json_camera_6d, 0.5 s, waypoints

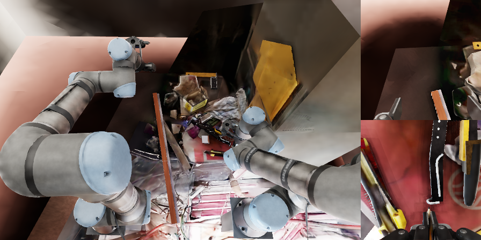R 280 138 1025, -1 51 86, 46 -76 46, 6. L -185 -243 971, 6 -2 100, 100 5 -6, 87. Camera 960, 0 -51 -86
{"right": {"position": [0.280, 0.138, 1.025], "rotation": [-0.890, -0.399, 0.221, 0.456, -0.764, 0.456], "gripper": 0.006}, "left": {"position": [-0.185, -0.243, 0.971], "rotation": [0.048, -0.999, -0.018, 0.997, 0.049, -0.064], "gripper": 0.087}}

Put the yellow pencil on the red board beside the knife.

{"right": {"position": [0.282, 0.142, 1.029], "rotation": [-0.889, -0.398, 0.226, 0.458, -0.762, 0.458], "gripper": 0.021}, "left": {"position": [-0.185, -0.243, 0.971], "rotation": [0.048, -0.999, -0.019, 0.997, 0.049, -0.064], "gripper": 0.087}}
